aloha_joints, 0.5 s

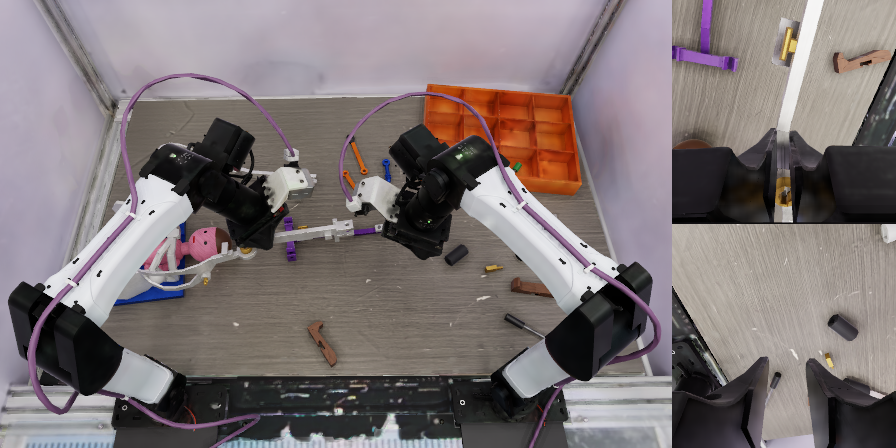R joints 34 88 87 -78 -9 -41, 227 -146 195, 6 25 -97, 97 -24 0, 30. L joints -28 85 82 -67 26 36, 240 115 201, 6 -54 -84, -94 -32 13, 8. Camera -162 -9 962, 49 1 -87, -1 -100 -2
[-0.488, 1.488, 1.434, -1.165, 0.458, 0.637, 0.09, 0.593, 1.535, 1.514, -1.361, -0.159, -0.709, 0.33]

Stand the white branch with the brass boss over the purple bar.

[-0.496, 1.715, 1.525, -0.970, 0.365, 0.605, 0.00, 0.592, 1.535, 1.514, -1.361, -0.159, -0.709, 0.34]
